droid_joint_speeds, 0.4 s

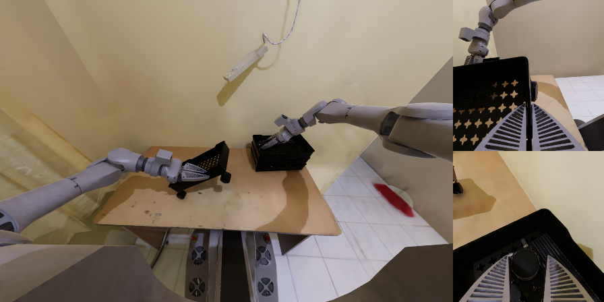R joints 5 -46 -93 -51 47 -14 56, 539 -221 148, 28 55 -79, 89 -46 0, 57. L joints 62 67 31 -90 -46 -21 -71, 250 116 207, 1 -95 -30, -100 1 -8, 6. Base. Camera -108 24 670, 75 0 -67, 0 -100 0

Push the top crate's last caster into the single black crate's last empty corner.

[-0.01, 0.00, 0.00, -0.01, 0.00, 0.02, -0.02, 0.80, 0.00, 0.00, 0.00, 0.00, 0.00, 0.00, 0.00, 1.00, 0.000, 0.000, 0.000]
